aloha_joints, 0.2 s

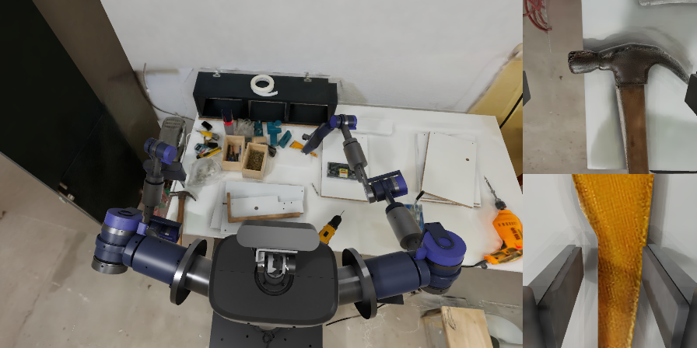R joints 155 -81 -104 -30 34 80 -47, 711 -147 19, 17 31 -94, 87 -48 0, 32. L joints 59 82 -91 -110 -12 139 -18, 411 465 110, 1 0 -100, -4 -100 0, 90. Camera -189 19 1314, 49 3 -87, 7 -100 0
[1.036, 1.438, -1.584, -1.914, -0.214, 2.423, -0.319, 1.00, 2.708, -1.409, -1.814, -0.524, 0.586, 1.391, -0.826, 0.35]

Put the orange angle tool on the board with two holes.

[1.036, 1.438, -1.584, -1.914, -0.214, 2.423, -0.319, 1.00, 2.723, -1.384, -1.810, -0.570, 0.608, 1.470, -0.882, 0.13]
